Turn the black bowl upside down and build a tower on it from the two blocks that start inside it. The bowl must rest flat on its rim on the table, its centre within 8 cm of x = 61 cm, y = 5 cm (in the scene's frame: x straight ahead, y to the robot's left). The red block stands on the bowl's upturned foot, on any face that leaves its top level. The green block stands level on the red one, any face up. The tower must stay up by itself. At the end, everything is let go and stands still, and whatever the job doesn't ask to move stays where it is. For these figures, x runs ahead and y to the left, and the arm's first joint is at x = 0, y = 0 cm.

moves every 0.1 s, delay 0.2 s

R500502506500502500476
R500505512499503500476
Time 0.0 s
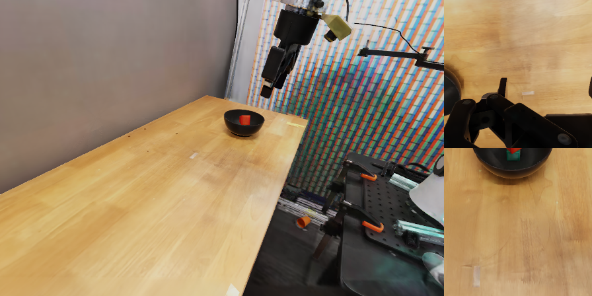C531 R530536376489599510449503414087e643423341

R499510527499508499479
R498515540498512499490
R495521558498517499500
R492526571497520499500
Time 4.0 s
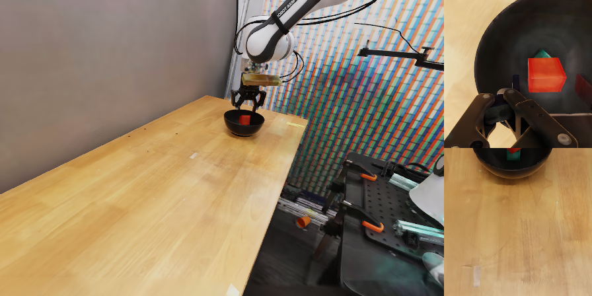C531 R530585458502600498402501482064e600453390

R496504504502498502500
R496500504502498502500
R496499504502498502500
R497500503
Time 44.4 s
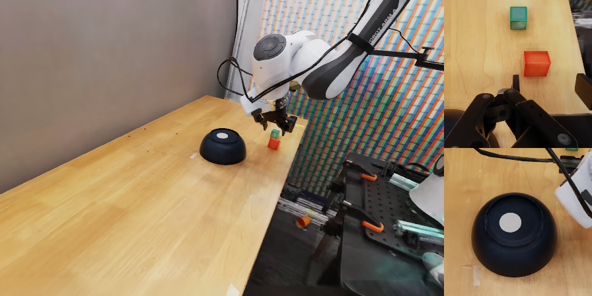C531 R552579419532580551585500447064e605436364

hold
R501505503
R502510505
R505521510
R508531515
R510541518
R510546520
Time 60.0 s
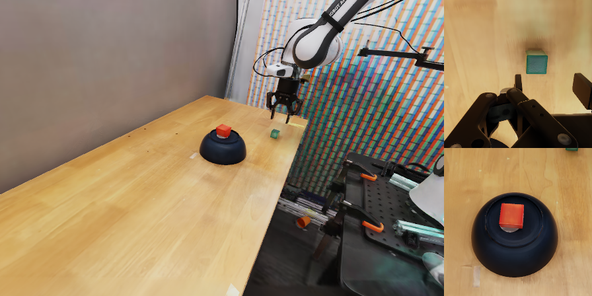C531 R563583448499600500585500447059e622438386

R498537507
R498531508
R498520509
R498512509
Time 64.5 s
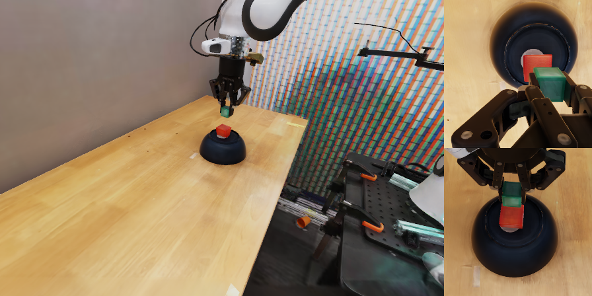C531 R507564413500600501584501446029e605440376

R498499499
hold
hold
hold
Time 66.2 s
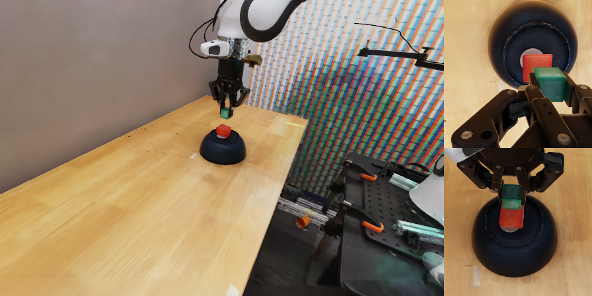C531 R507566413501600500585499447029e604442377

R495520501
R495513502
R495506503
R495503504
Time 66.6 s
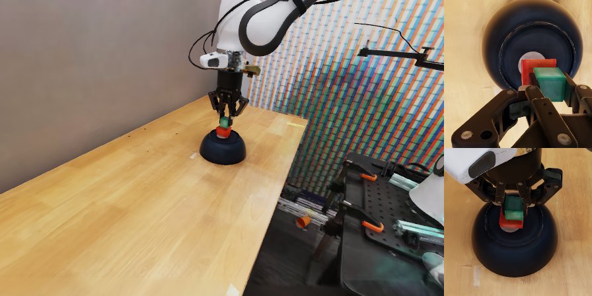C531 R508573412502600499585498447029e602444379

R496502503
R496502503
R496502503
R496502503
R497502502
R499502501
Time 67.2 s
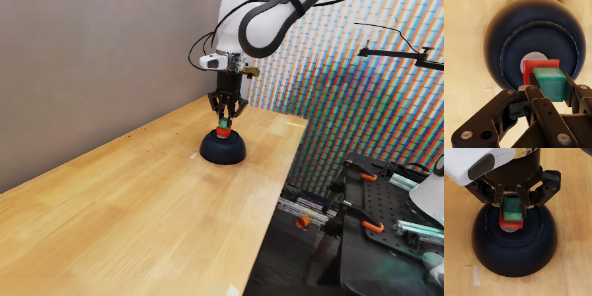C531 R507574412501600499585498447029e601445380

hold
hold
R501501499
R501501499
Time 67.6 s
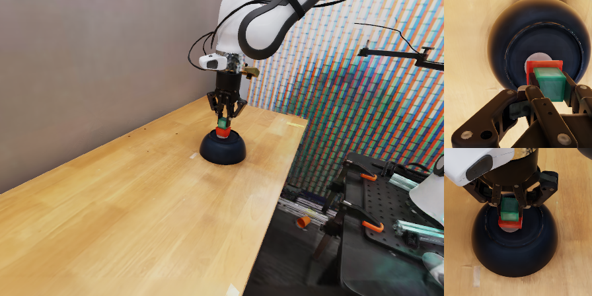C531 R506574413500600500584500446029e601445379

R501501499
R501501499
R502501499
R502501499
R502501499
R502501499500499500533
R502501499500499500533
R502501499500499500533
R501499500500499500525
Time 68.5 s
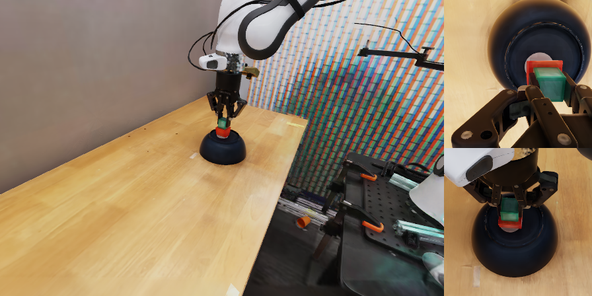C531 R506574413500600500584500446033e601445379

R499494501500500500515
R498491502500500500506
R498482502
R498474502
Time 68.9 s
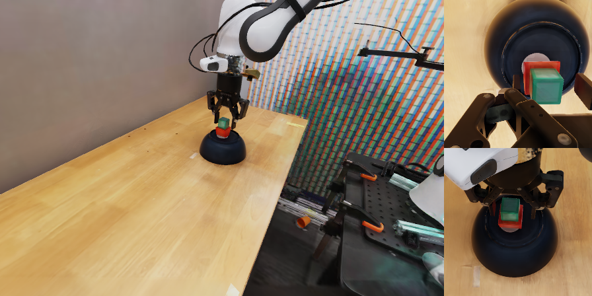C531 R507575413500600500584500446062e601445379

R499460501
R501450500
R502446497
R503446495497499498500
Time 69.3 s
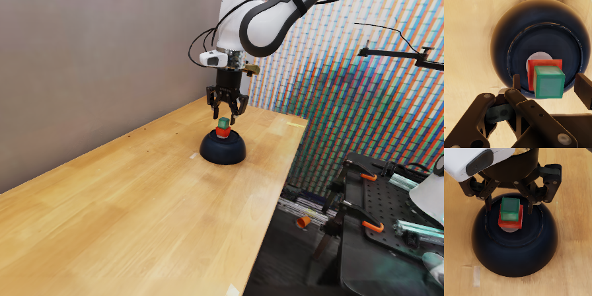C531 R506570414499600502584502446062e602443378

R504456494497499498500
R504466495496499499500
R504478495496499499500
R504486495496498499500
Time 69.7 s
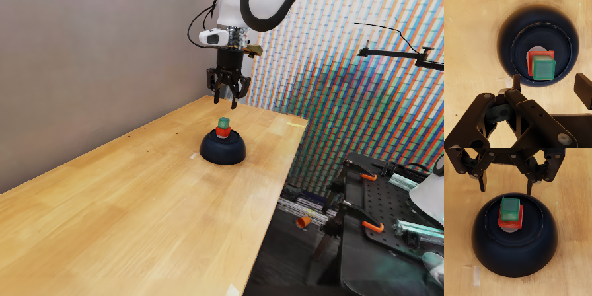C531 R505559414499600504584502446062e606439374

R504491495496498499500
R503492495496498499500
R503492495496498499500
R503492495496498499500
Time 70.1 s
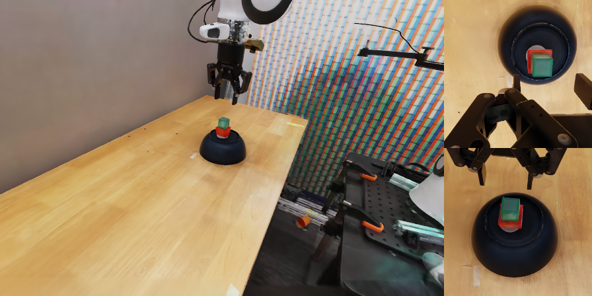C531 R506555414499600504584503446062e607438373

R503492496496499499500
R501493498
R500496499
hold
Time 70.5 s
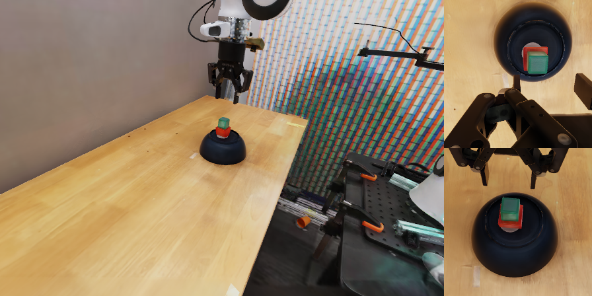C531 R506554413500600501584501447062e608438373

hold
hold
hold
hold
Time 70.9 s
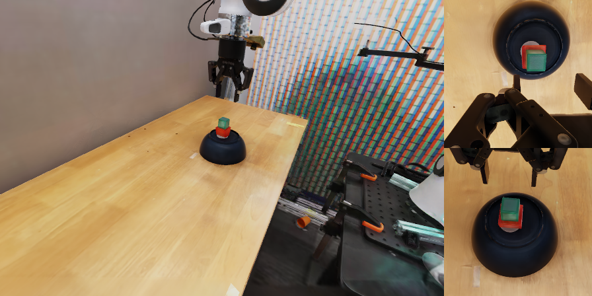C531 R506553413500600500585500447062e608438374

hold
hold
hold
hold
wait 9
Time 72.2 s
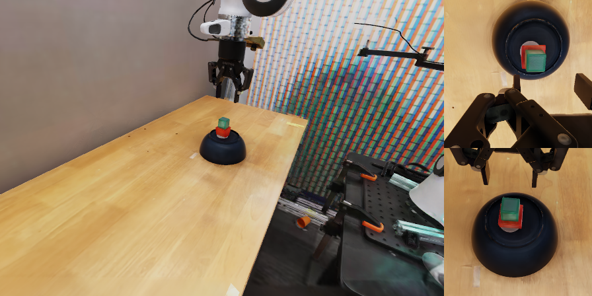C531 R507553413500600500585499447062e608438374

hold
hold
hold
hold
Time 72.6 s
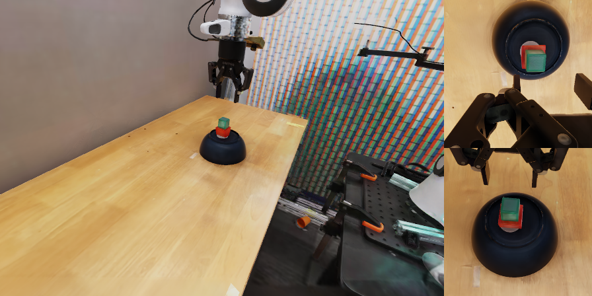C531 R507553413500600500585499447062e608438374

done
